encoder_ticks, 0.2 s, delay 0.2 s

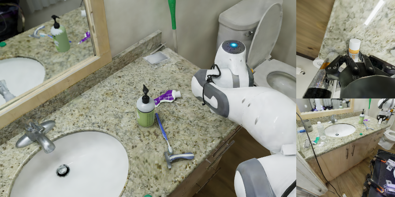R joints -62 53 -11 -70 5 132 16, 751 271 17, 19 -2 -98, -3 100 -2, 40. Camera 8 336 879, 60 18 -78, 30 -95 1
1348,2651,1922,1249,2110,3551,2234,40

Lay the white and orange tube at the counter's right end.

1340,2670,1928,1286,2124,3528,2237,64
